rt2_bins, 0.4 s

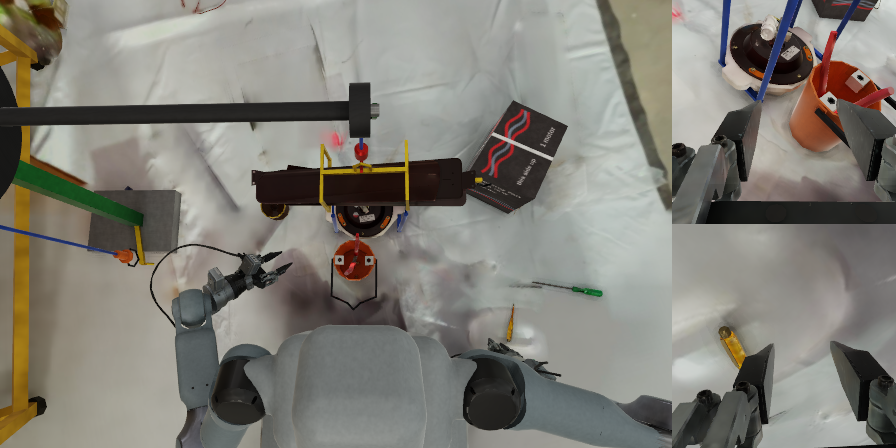R 38 -410 84, 35 6 -93, 36 91 19, 39. L 279 231 267, 49 -71 -51, -67 -68 30, 49. Camera 127 -7 1591, 19 7 -98, 1 -100 -6

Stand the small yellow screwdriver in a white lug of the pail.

0 126 106 125 104 110 144 156 128 128 128 128 128 128 129
